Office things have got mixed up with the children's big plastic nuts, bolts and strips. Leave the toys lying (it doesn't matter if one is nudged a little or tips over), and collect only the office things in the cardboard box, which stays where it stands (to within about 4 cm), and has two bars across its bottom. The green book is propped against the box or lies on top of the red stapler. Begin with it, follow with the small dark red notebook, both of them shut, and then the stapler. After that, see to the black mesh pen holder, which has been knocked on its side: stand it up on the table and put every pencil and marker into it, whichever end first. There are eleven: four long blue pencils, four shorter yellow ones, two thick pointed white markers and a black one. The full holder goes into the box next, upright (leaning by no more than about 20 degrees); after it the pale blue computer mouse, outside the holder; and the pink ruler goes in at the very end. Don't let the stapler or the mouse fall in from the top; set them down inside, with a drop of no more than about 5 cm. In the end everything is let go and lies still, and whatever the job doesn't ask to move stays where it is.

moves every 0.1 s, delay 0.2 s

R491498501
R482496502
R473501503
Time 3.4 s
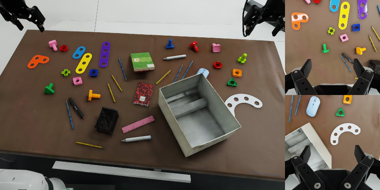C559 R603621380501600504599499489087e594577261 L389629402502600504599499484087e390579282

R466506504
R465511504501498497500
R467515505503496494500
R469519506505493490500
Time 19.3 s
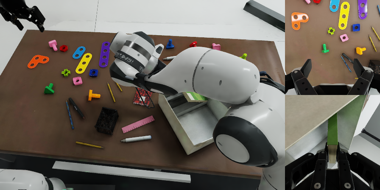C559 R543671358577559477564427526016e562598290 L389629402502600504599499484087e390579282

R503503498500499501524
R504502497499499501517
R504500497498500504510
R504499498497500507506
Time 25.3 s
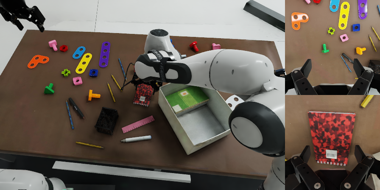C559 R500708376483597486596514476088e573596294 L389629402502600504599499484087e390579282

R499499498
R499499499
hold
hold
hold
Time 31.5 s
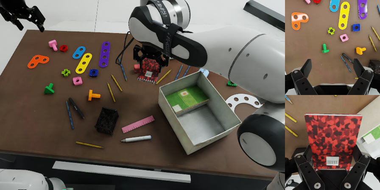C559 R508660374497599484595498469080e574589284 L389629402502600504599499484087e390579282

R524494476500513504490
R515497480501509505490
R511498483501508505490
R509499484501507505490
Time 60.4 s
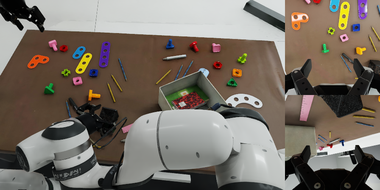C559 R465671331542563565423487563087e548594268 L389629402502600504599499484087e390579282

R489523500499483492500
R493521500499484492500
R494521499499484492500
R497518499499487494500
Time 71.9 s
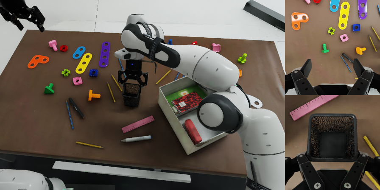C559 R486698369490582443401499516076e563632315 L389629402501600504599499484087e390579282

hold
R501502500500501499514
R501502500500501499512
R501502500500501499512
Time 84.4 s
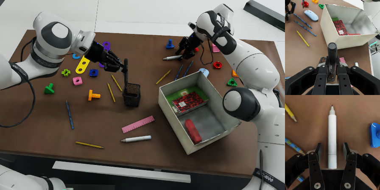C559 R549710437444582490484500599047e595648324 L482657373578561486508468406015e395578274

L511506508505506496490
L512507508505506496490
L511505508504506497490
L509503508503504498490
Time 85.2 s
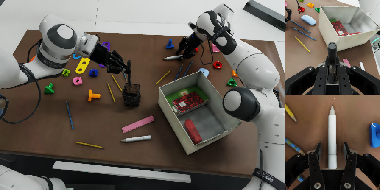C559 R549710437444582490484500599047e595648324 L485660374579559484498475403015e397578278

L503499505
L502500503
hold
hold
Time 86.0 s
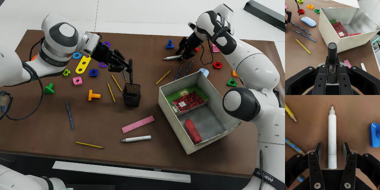C559 R549710437444582490484500599047e595648324 L486660375580558483497476403015e398579280

L498499499
L498499499
L498499499
L498499499
R500500500500500501460 L498508497
R500499500500500501460 L498518495
R501499500500500500460 L498528492
R501500500500500500468 L498536491
R501500500500500500483 L498540492
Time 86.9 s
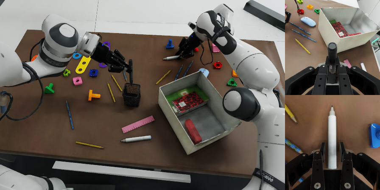C559 R549710437444582490484500599024e595648324 L486661375580557482496476403015e398579280

R501500500500500500485 L498541492
R501489500500500500485 L499540492
R501478500500500500485 L500538491
R500465497 L502531492
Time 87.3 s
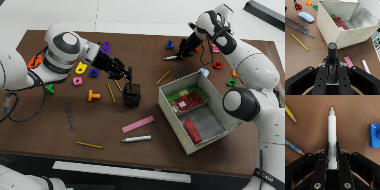C559 R549710437444582491484500599016e595647324 L485670372580557482496475403015e398579282

R498455493e506468495 L503525493
R497452489 L503520495
R496458483495502499490e507463492 L503514496
R495465479491505498490e506465492 L502511497
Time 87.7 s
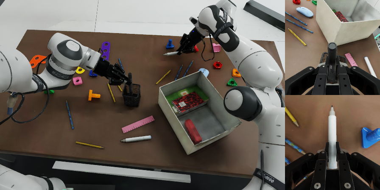C559 R549701439444582493485498599016e595644324 L485678371581556482496475403015e399580284

R495473474486509495490 L502509497501499502521
R495477472482512493490 L503509498501499502521
R493480471480515492490 L503509497501499502521
R492481472480516491490 L503508497501499502513
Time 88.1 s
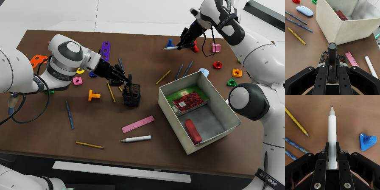C559 R547689435445583491492506600016e595636322 L485679371580557482496475403019e399580284

R490482472480517491490 L492496499
R489483471480517491490 L482485502
R490484471480517491490 L470473505
R490486470481516491490 L461464505500501503500
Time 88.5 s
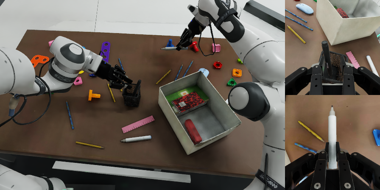C559 R544683428449584484511525596016e593632321 L485681370580558483497476403036e399580284

R493490476485512493490 L463467502500502503500
R493492475485512493490 L464472494500503510500
R492492472483513493490 L467479488501504516500
R490491468481515492490 L468487478502505522500
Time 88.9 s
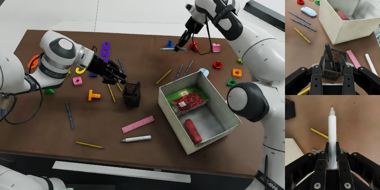C559 R541679421451584477529540587016e591629320 L478674373580558485498478402036e397579280

R488490466480516491490 L469491472503505524500
R487489465479517491490 L472497466503504526500
R487489465479517490490 L474504462504504526500
R486489466479517490490 L475509461505503527500
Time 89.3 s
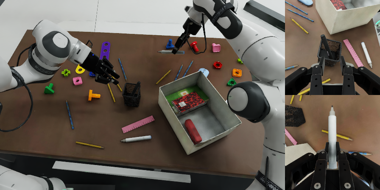C559 R537677414452583470545552573016e590626319 L471671369567572483495481402036e395577273

R486489467480517490490 L475511461506503527500
R484489468480517491490 L475512462506503527500
R483489468480517491490 L475512463507503527500
R483489468480516491490 L476512464507503528500
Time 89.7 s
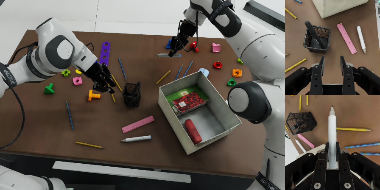C559 R532673406452580463561560551016e589623317 L466673358548586483493485401036e393577263

R482489469480516490490 L476512465507502528500
R481489470479516490490 L476512467508502528500
R480489472479517491490 L476512467508502527500
R479489473480517491490 L474512468508502527500
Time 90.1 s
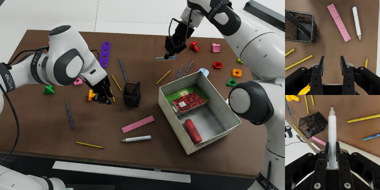C559 R526670399451575456574563525016e588619315 L463678347524596486490488401036e393577255

R479489474480517491490 L473511467508502528500
R478488474480516491490 L473510468508502528500
R477488475480516490490 L473509469509503528500
R476488476480516490490 L473508470509503528500
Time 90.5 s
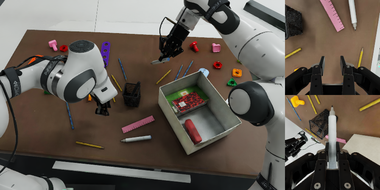C559 R519667393447569450580559497016e587617314 L460683337501600492487492401036e394578250

R476489477480516490490 L473508472510502528500
R475489478480516491490 L473508473510502528500
R475489480481517491490 L473507475511503528500
R473490482481517491490 L475508477511503527500
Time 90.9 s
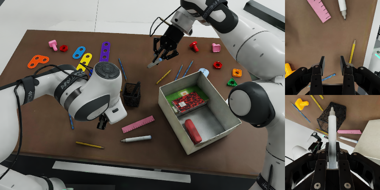C559 R511664388444563446582549471016e586615313 L456688326476597498483494402036e396578246

R472490484482518491490 L477509479511503527500
R471491484482517491490 L479511481509502522500
R471492484482517491490 L482513483508500517500
R471492484482517490490 L483516485506499511500
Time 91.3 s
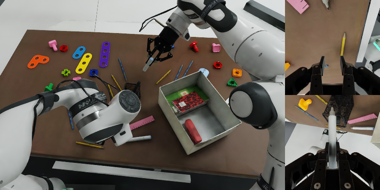C559 R503660384439556444578534448016e585612311 L452692315454589507478496402036e398579244

R470493485482518490490 L483518486506499508500
R470493484482518490490 L485522492506499506500
R470494484482518491490 L489526498506499504500
R480496487488512493490 L492520503505498503500
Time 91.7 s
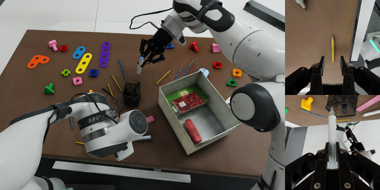C559 R494658381433550445569515429016e584609308 L449698307447584509477496403036e399579245

R481498487488512494490 L493516507505498503500
R481499488489512494490 L495512510505499503500
R481499489490511494490 L496509512506499503500
R484504489490510494490 L496507512506499503500
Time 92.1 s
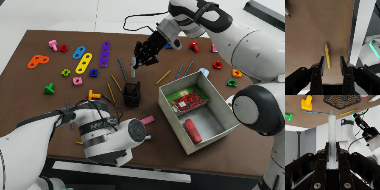C559 R488657378429547448558498419016e583605305 L447705305446584508478496403036e400578248

R487506491491509495490 L495506512506499503500
R490507493492508496490 L495505512506499503500
R492507494494507497490 L495504512506499503500
R494503495497504498490 L495503513506499503500
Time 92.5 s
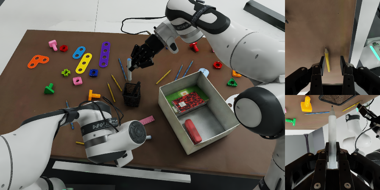C559 R484659376426545451549485414016e582603303 L448707304446584508478496403036e402578250

R495500495 L495504513505499503500
R495497496 L495504513505499503500
R495496496 L494504513505499503500
R495496497 L494504514506499503500
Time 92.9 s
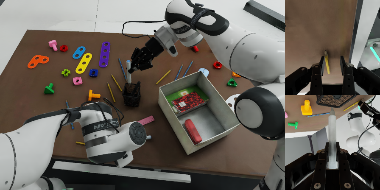C559 R483661376424544452544480413016e582602302 L448709304446584508478495403036e402578252

R495496497 L494504514506499503500
R496497497 L495502514506499503500
R497498497 L495501514506499503500
R499499499 L495500514506499503500
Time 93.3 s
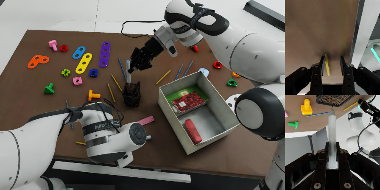C559 R482660375424544452544481412016e582601302 L447710304446584508478495403036e403578253

R500500500 L495500513505499502500
L495500513505499502500
L495500513505499502500
L496500512504499502500
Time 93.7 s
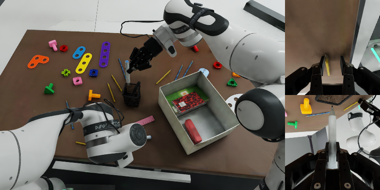C559 R482660375424545452544481412016e582601301 L447711304446584509478496403036e403578254

L497500508503500502500
L499499504
hold
hold
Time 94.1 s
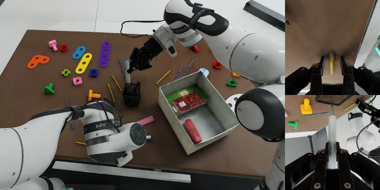C559 R482660375424545452544481412016e582601301 L446711307445582512479500402036e404578255

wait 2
R499510499 L501500500
R498519499 L501501500
R498528498
R497534499
R496536499 L501502500500499500464
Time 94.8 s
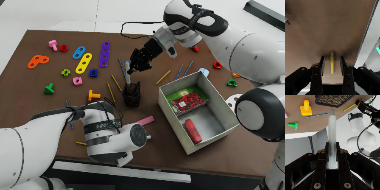C559 R482662375424545453543480412016e582601301 L446711308444582513478500402036e404578255

R496537500 L501502500500499500464
R496535500 L501502500499499500464
R497533501 L501500499499500500480
R497528501 L501499499499500499493
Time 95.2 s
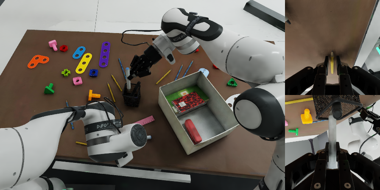C559 R481671373424545453543479412016e581602303 L446710308444582513479500402013e404578255

R497523502 L501499499499500499493
R497516502 L501488499499500499493
R498510502 L501478499
R498506502502498502521 L502463501
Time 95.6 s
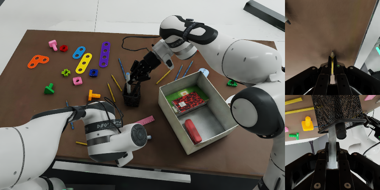C559 R481679373424545452543479412016e581604304 L446710308444582512479500402006e404578255

R499505503502499502521 L502450503
R499505503502499502521 L502443503
R499505503502499502514 L506442505
R498505502 L508443507499501497493
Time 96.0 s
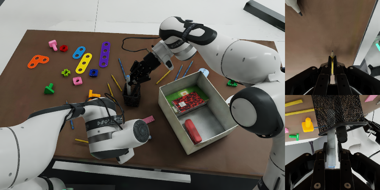C559 R481680373424545453543479412029e581605305 L447704310442581512480500402006e403578253

R498504502 L511446509498501497493
R498502501 L509458504497501497493
R508492508 L511463509496500494493
R517482514 L512465514496499492493
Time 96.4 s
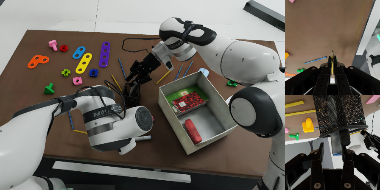C559 R481681373424545453544481412037e581605305 L449690315442580514480502402006e400578248

R527472517 L512467516496498488493
R535465515 L512470515495497485493
R538464512 L511474510495497483493
R533470494498498498500 L514475511495497479493
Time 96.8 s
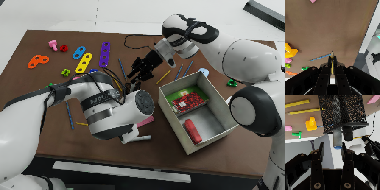C559 R484678377423545454543483411037e582605305 L453682322447584512482503402006e400578249

R527477477498498497500 L517474514495496476493
R518485462499499494500 L519473517496496474493
R514490451500500493500 L520472520496495472493
R512494446502502490500 L522473521497495472493
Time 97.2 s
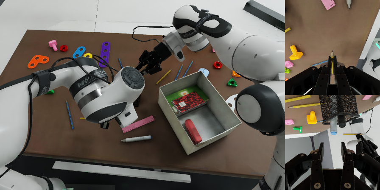C559 R492671379422543454544484412037e585603304 L457677328461592506489502401006e398578249

R511496446505504489500 L523473521497496472493
R509498446506505488500 L524473521497496472493
R509499446507505488500 L524473521497496471493
R508501446507505488500 L525472522497496471493
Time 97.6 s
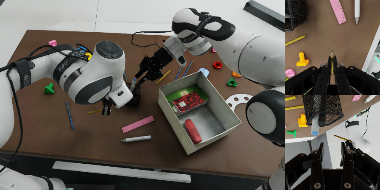C559 R493670368425548455542482411037e585594295 L462673337484599501497501400006e396578250

R508502448507506488500 L525472523498496471493
R509503449507506487500 L526471523498496471493
R509503450506506487500 L527471524498496471493
R509502450506507487510 L528472526498496471493
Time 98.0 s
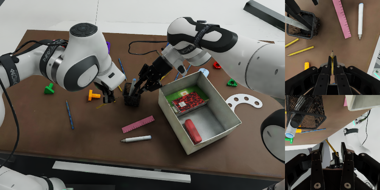C559 R492670356429558460538484409037e584585281 L468668346508600498505497400006e394577251

R509503451506507487510 L529472528499496471493
R509505452506508487510 L530472529499497471493
R509506453506508487500 L531472529499497471493
R509509454507508487500 L532472530500496471493
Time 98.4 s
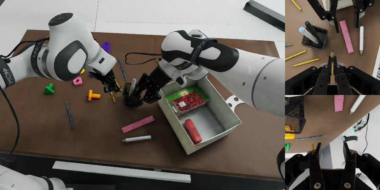C559 R491672344434568466533486407047e583579267 L473664354532595497512492401006e393577254

R509511455507508487500 L532471530500496471493
R510515458507507487500 L532472531501496471493
R511517460507507487500 L532473532501496471493
R511521465507507487500 L529481529502496472493
